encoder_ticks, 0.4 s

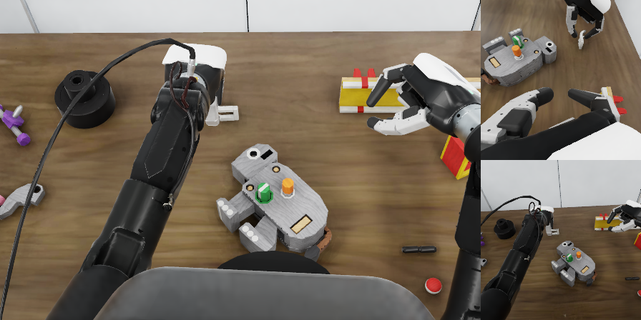R joints -31 -4 -17 -2 -53 11 62, 527 -148 119, 8 79 -61, 100 -4 7, 20, tips -5 123 181, -4 161 177, -14 122 115, -33 124 111, -52 127 109. L joints -41 -2 -8 37 80 15 -43, 608 86 25, -3 -13 -99, 100 -10 -2, 22, tips 9 121 179, 7 163 175, 17 123 114, 36 124 110, 55 127 108. Camera -5 -6 864, 52 5 -85, 0 -100 -6
1695,2007,1850,2026,1448,2170,2753,20,-5,123,181,-4,161,177,-14,122,115,-33,124,111,-52,127,109,1579,2029,1959,2469,2961,2219,1557,22,9,121,179,7,163,175,17,123,114,36,124,110,55,127,108

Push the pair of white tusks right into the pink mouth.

1695,2007,1850,2026,1448,2170,2753,27,-5,123,181,-4,161,177,-14,122,115,-33,124,111,-52,127,109,1580,2020,1984,2471,2985,2210,1561,13,9,126,177,7,159,174,17,123,114,36,124,110,55,127,108
